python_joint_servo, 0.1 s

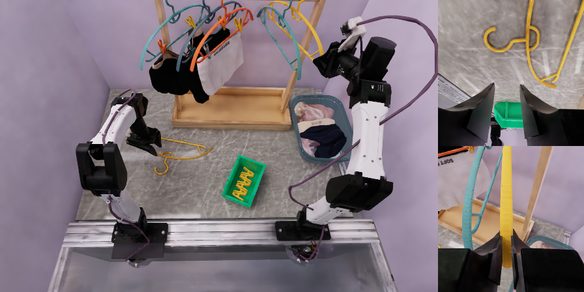R joints -13 88 106 -30 -34 -7, 436 -311 453, 91 37 -16, 38 -93 1, 10. L joints -1 99 82 -74 0 -72, 299 261 132, -1 -1 -100, 94 -34 0, 35. Camera -192 22 954, 52 -2 -85, -2 -100 1
right.servo_j([-0.233, 1.540, 1.856, -0.530, -0.601, -0.125])
right.gripper.move(0.010)
left.servo_j([-0.026, 1.730, 1.432, -1.290, 0.004, -1.258])
left.gripper.move(0.035)

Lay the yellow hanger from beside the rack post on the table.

right.servo_j([-0.244, 1.520, 1.862, -0.548, -0.623, -0.131])
right.gripper.move(0.000)
left.gripper.move(0.036)
